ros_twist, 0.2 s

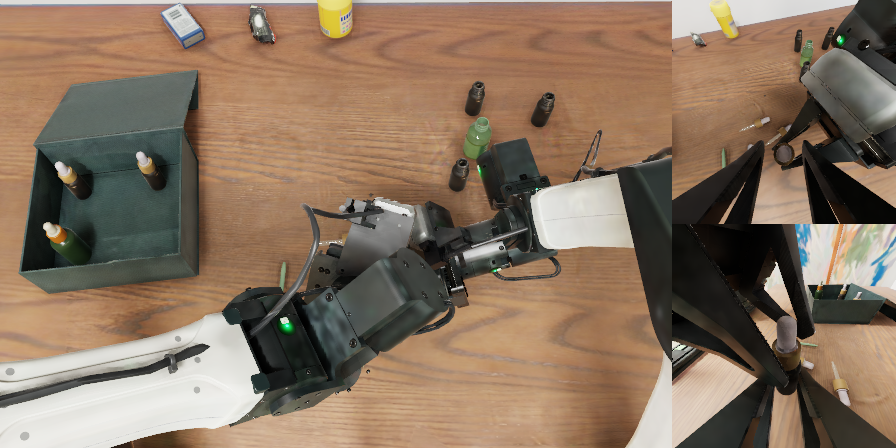R 245 -10 85, -22 94 -25, 97 22 -2, 22. L 244 -8 129, 72 -21 -67, -29 -96 -1, 39. Camera 6 -4 711, 44 7 -90, 5 -100 -5

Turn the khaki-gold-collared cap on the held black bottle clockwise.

right_twist: {linear: {x: 0.000, y: 0.000, z: 0.000}, angular: {x: 0.00, y: 0.00, z: 0.00}}
right_gripper: {position: 0.010}
left_twist: {linear: {x: 0.001, y: 0.001, z: 0.001}, angular: {x: 0.00, y: 0.00, z: 0.00}}
left_gripper: {position: 0.035}
